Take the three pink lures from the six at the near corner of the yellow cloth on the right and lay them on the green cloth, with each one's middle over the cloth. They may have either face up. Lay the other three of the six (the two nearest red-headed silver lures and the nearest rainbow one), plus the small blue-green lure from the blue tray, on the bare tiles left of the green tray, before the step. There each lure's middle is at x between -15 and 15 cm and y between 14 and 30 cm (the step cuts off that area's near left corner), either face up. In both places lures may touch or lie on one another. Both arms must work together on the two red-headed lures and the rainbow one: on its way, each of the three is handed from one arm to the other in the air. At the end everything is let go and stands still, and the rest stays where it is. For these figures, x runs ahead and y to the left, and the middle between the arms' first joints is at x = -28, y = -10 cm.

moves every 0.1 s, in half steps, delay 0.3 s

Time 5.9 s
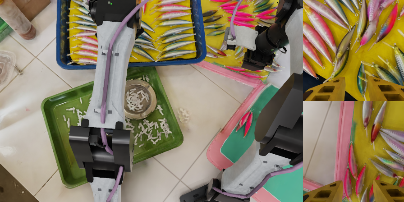C577 R567678325480598504522501598034 L477668333479594526576499565025

R497498498
R498498499
R497498498
R497498498
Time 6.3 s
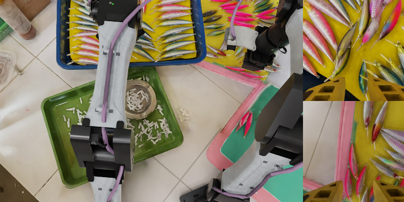C577 R567678324480598504522501598034 L477669332479595524576501565025

R498498499
R497498498
R497498498
R498498499
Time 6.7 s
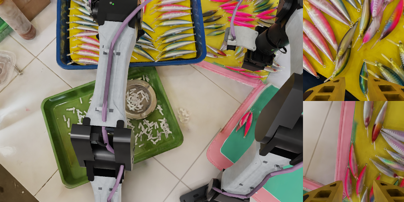C577 R567678324480598504522501598034 L477669332478595523576501565025

R498498499
R497498498
R494506494498494492500 L504504505
R490516490496486482500 L510508510
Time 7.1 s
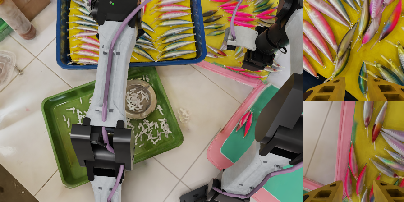C577 R567678324480598504522501598034 L477669333478595524576501565025

R489530487497482477495 L512514511
R486540488498480476500 L512522507
R494538499502486480500 L509524500
R502534508506492485500 L504524500
R505528512508496490500 L502520501
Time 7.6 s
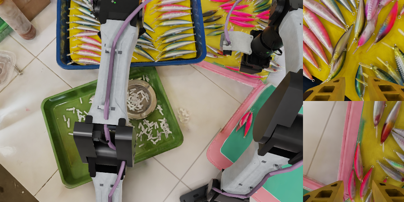C577 R566682322485599498517504599031 L478670334478595524576501564025

R503530511508498493500 L501510503
R500522509506498497500 L503500504
R498514508505498496500 L501502503
R498508508
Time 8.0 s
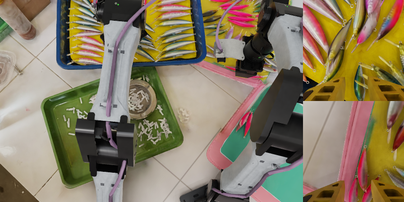C577 R565687321491600498513504599030 L478673334478595523577502564025

R497506505
R496506503
R496506500
R496506500
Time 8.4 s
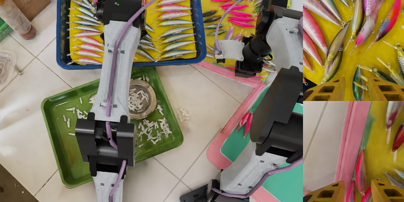C577 R566688322492600499513502599030 L478673334478595524577502564025

R496506500 L502494501
R496506500 L502490501
R496506500 L502490501
R495504502 L502490501
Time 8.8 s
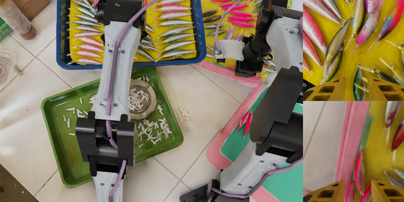C577 R566688322492600500513501599030 L478675334478595523576502565025

R496502503 L501488498
L500488500
L501488498
L501488498
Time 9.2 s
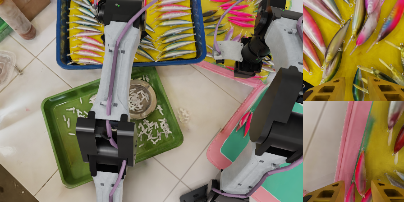C577 R566689322493600499512501599030 L478675334478595523576502565025

L500488500
L502488501
L502486501
L502486501
L500488500
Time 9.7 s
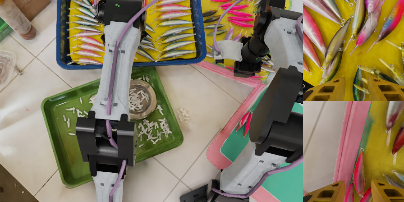C577 R566689322493600500512501599030 L478675334478595523576502565025

L502486501
L502486501
L502486501
L502486501
L502486501
R495504502501500510500 L504494497503496499500
R491510504502500517500 L506498494503492499500
R491514504502500517500 L506506494503492499500
R492518502502500513500 L504504497504496500500
R497516501501500510500 L501496503507498499500
R499514502501500507500 L500494504507498499500
R501514503502500505500 L500498504
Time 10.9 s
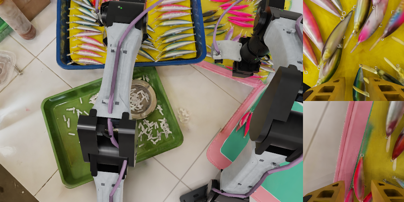C577 R564690323489599500512501599030 L479678333477595521574503567025

R501514503 L501502503
R502516501 L502506501
R501516503 L503510499
R501516503 L501512498
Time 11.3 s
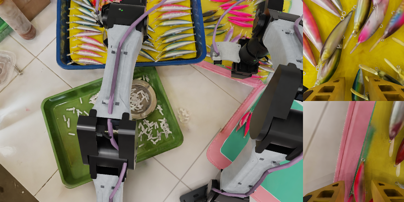C577 R564692322488599500511501599030 L479679333477595523574502568025

R502518501 L501516498
R502514501 L501520498
R502512501 L501524498
R502512501 L502524497
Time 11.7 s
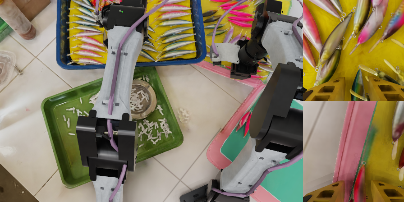C577 R564694322488599500511501599030 L479679334477594524573501568025

R502512501 L503524495
R502512501 L501524494494502499500
R502512501 L502524492494502499500
R502512501 L502524492494502499500
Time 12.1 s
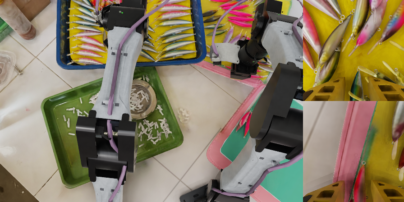C577 R564694322488599500511501599029 L479679334476594526573500568025

R502512501 L502524492494502499500
R502512501 L502524492492502498500
R502512501 L503524490492502498500
R502512501502500505471 L502524492492502498491
R502512501502500505471 L503524490492502498491
R500510496497500505488 L501524489492502498479
R501510494497500505488 L501524489492502498484
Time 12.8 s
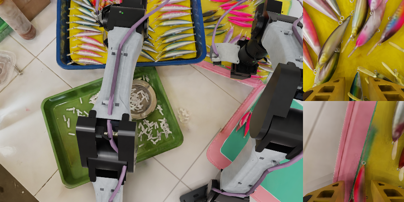C577 R564694323488599501511500599021 L479679335476594526573500568023

R501496494497500505488 L501522489492502498489
R501480494497500505490 L501520489492502498489
R502448492497502505490 L502510488492502498489
R502416492497502505490 L501496489492502498490
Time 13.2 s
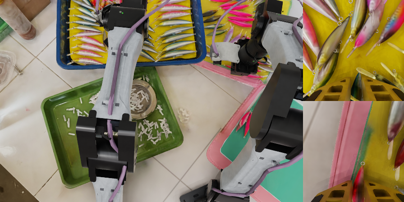C577 R564694323488599502511499599012 L479679335476593526573499568012

R530406466502514505490 L497492485492502498490
R556408433503526504490 L494484483494502499490
R578432393503538504490 L493476484
R586460374501544503490 L496462486
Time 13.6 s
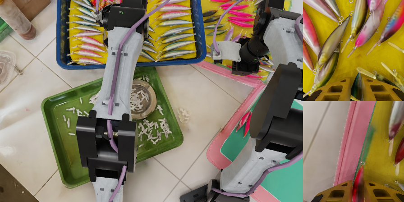C577 R564690323488599499511502599012 L479678334476594526573500568012

R585484373500544504490 L500448488
R583492384503542504490 L499438493
R573498410506536501490 L499454493
R561502431510530499490 L499474490
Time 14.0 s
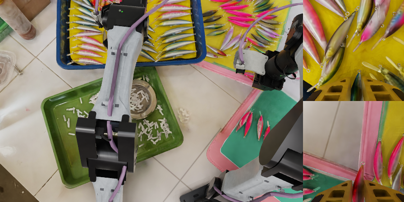C577 R577682306487599502531502595012 L478677332476594523573502568012

R540516461511516497490 L500490488
R527530481511506497490 L499494490
R514534499509500496490 L498492495
R511532509509498496490 L497492496
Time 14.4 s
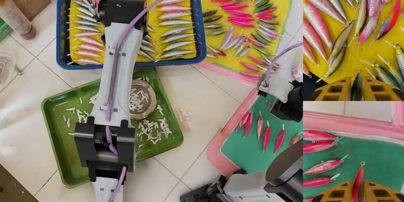C577 R588684289486599502552505585012 L479671333476594525573501568012

R512526511508500498490 L499492497
R510522510507500499490 L499492497
R508518507 L499492497
R506514506 L499492497
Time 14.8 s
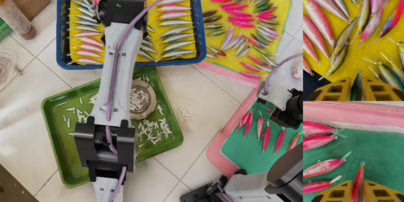C577 R589690287487599504553503585012 L478671332476594524573502568012

R504512505 L499492497
R503510502 L499492497
R503506502503500502514 L497492496
R502504501503500502509 L499492497
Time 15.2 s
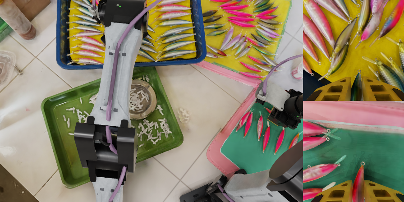C577 R590693288488599505552502585012 L478671332476594524573502568012

R502504501503500502507 L499492497
R504504505 L499492497
R504504505 L499492497
R504504505 L499492497
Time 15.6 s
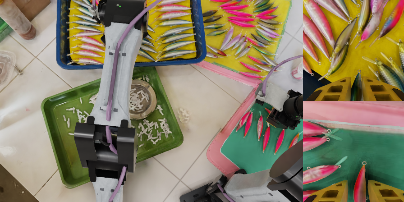C577 R590694287488599505552502585022 L478671332476594524573502568012

R504504505 L499492497
R504504505 L499492497
R503504504 L499492497
R503504502 L499492497
R503504502 L497492496
R503504504 L499492497
R503504504 L500492500
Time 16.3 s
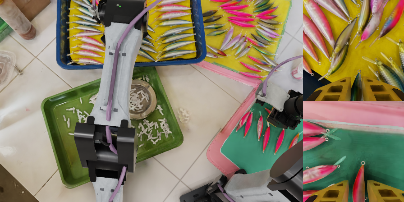C577 R590694288488599505552502585021 L478671332476594524573502568012

R503504502 L501492498
R503504502 L501492498
R503504502 L501490498
R503504504 L501492498
R503504504 L501492498
R503504502 L500492500
R503504502 L501492498
R503504504 L501490498
R503504504 L501492498
R503504504 L500492500
R503504502 L500492500
R503504502 L501492498
R503504504 L501492498
R503504504 L501492498
R503490502 L502478492
R503478502 L502464485499506497490
R503446504 L487446461499510497490
R502414505 L474428440502512497490
R485400544501498498506 L448430405505516496490
R464402576500494496506 L423440391509518496490
R438434607497492496500 L407462388512520495490
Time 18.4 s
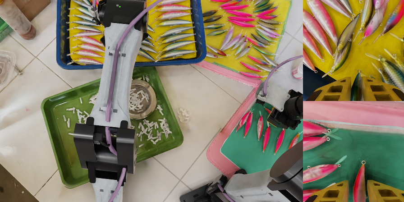C577 R590692288487599505552502585021 L478670329476595521575504566012

R427466615492494498500 L403478398512522495490
R432492609488498498500 L398498420512526495490
R443500606487502495500 L390510434511528497490
R458502587490504492500 L381520447511530497490
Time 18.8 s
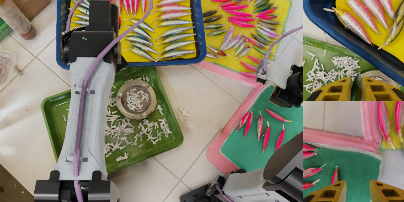C577 R586680303490599509545496589026 L465663306478596520578505563012

R469506572492504493500 L375524453511532497490
R483520539493506496500 L376524456513534498490
R491532520493508496500 L376522456512536500490
R499534506496506495500 L387524460513536501490
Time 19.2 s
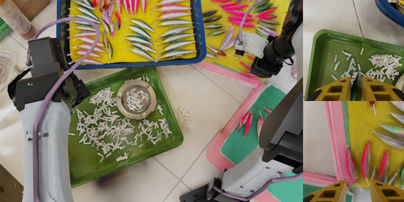C577 R575682322491600505540499592026 L445667291481596521581503558012

R502534505500506496500 L396526465513536501490
R501524503 L425540479512534500490
R501512503 L446554490508530498490
R502502505 L472568501506524497490
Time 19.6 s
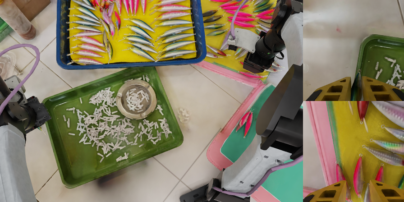C577 R574687325492600502541501591026 L423672280484596523585502552012

L483570506506518497490
L490568510508514498490
L489566512510510499490
L490562513510506499490
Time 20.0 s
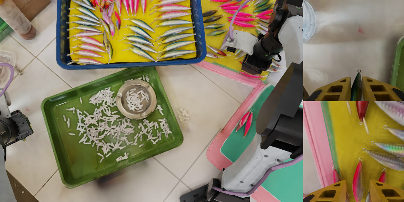C577 R574690325493600503542500591026 L413679275486596525590502544012

L494558515510506499490
L496542516510504499490
L496530516510504499490
L497522514508504498490
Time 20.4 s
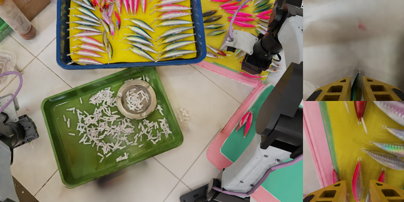C577 R574690326494600503543500590026 L413689275487596525591501541012

L500522512508504498490
L502524508507504495490
L504522505506504494490
L503518506506504494514
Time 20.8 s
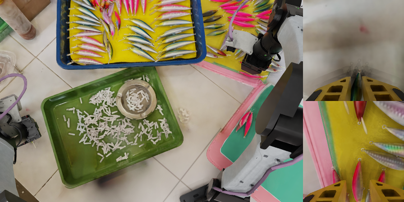C577 R574690325494600503543500590026 L412693276486595527591502541012

L503516506506504494513
L504514505506504494511
R501498503 L504514505506504494500
R501498503 L505514503506504494500
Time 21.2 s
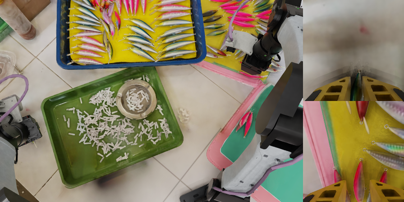C577 R574690325494600502543501590026 L412694276486595528591502541018

L505514503504504493500
L505514503504504493500
L505512503503504495500
L505512503503504495500
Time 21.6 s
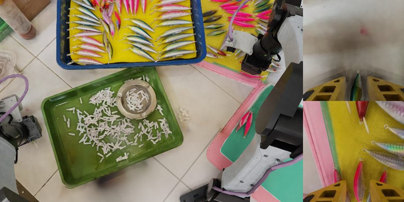C577 R574690325494600502543501590026 L411694276486595528591502541024

L505512503504504493500
L505512503504504493500
L505512503503504495500
L505512503503502495500
L505512503504502493500
L505512503504502493500
L505512503504502493500
L505512503504502493500
L505512503504502493500
L505510503505502496500
L503506504
L503506502
L504506500
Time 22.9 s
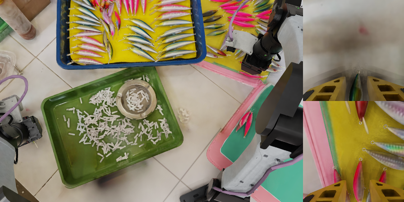C577 R574690325494600502543501590026 L412695276487595529591500541024

L505506498
L505508498
L504506497
L505506496
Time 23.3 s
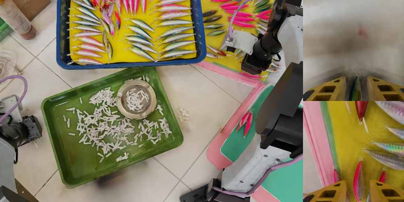C577 R574690325494600502543501590026 L412695277487594530591499541024

L505506496
R499504502 L505508496
R497510501500502500500 L505506496
R497514501 L505506496
R497518501 L505506496
R497522498 L505506496
R496524495 L505506496
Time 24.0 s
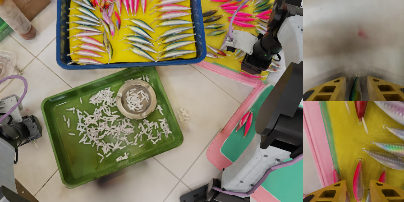C577 R574690325494600503543500590026 L412695277487594531591499540024

R495524493 L505508496
R494526490 L505506496
R495528488 L505506496
R495528488 L505506496
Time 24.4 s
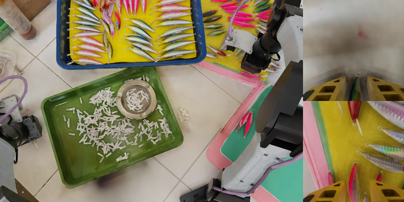C577 R574691327494600504543499590026 L412695277487594531592499540024

R494524490 L505506496
R494518490 L505506496
R494516490 L505508496
R495514488 L505506496
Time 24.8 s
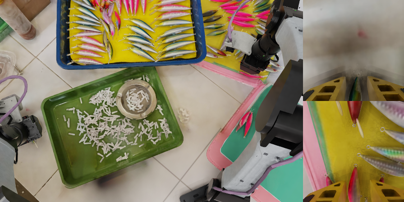C577 R574693327494600504543499590026 L411695277487594531592499540024

R495514488 L505506496
R493514487 L505506496
R493514487 L505506496
R493514487 L505506496
R493514487 L505506496
R493514487 L505506496
R494512490 L505506496
R497508494 L505506496
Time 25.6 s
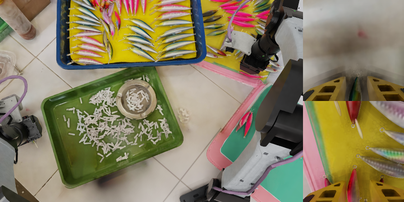C577 R574693327494600504543499590026 L411695277487594531592499540024

R497508494 L505506496
R497508494497500501474 L506494494498500495500
R497506494497500501474 L506480494502500492500
R497506494497500501489 L509448491507500483500
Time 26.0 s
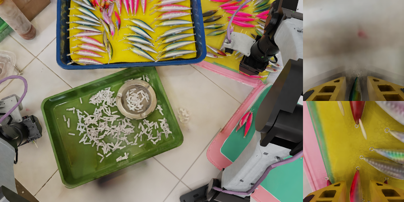C577 R574694326494600503544499590026 L411695277487594531592499540024

R497506494497500501489 L510414490513498477500
R497490494497500501489 L525370489522498469505
R497474494 L537332491533496466505
R500438488 L579330489539498460500
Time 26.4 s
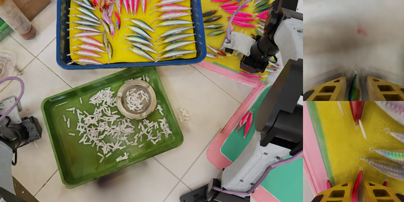C577 R574694326494600504544499590012 L412695276493595531591494541024

R503404486 L616348485539498455500
R530402450500504500490 L651384479535498449500
R557410410503508499490 L670410474532496447500
R578438369503512499490 L673422473530496446500
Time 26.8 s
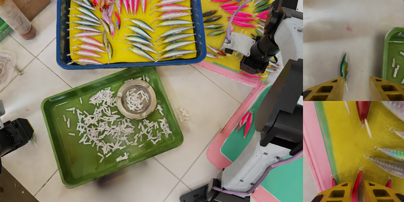C577 R573692325493600501544502590012 L417676273506590544588474541029

R589464353502512501490 L668420477533494450500
R575490374503506499490 L657420485533496452500
R560500401504500497490 L647424486533496454500
R541516443507496495490 L620444503526496462500
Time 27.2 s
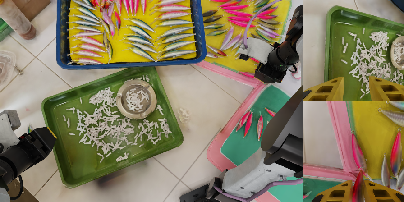C577 R581683312493600501550502586012 L440664268524579557577449538029

R531526469510492494490 L598466518520496468500
R521530491510492494490 L564482533515496481500
R519528504510492494490 L535492540511494488500
R516520509510494494490 L511484534511494497500
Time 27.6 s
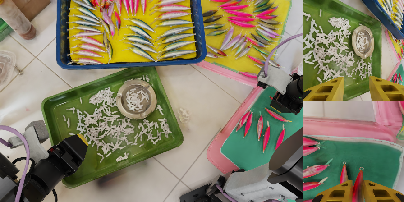C577 R590687294491600499556506583012 L462657265537565567565431531029

R514518508507496495490 L500478525511494501500
R510516503 L496478516510496503500
R509514500 L497480510508498502500
R507510499 L499482506505498503500
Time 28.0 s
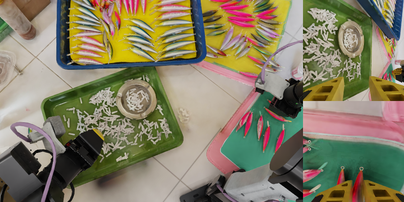C577 R591691294493600501553503585012 L469659269541560568560425530029

R508508498 L502484505505500503500
R508504498500498500514 L502484505505500503500
R506504497500498500510 L502484505505500503500
R508504498500498500508 L502484505505500503500
